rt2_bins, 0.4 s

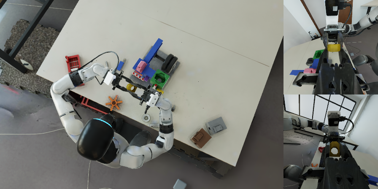R 273 -7 303, 2 98 18, 96 -7 28, 30. L 279 -9 280, -3 -98 -18, -96 8 -28, 29. Camera 27 -169 1398, 21 9 -97, 41 -91 0

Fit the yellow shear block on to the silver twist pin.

0 127 122 128 128 128 127 135 127 128 128 128 128 127 255
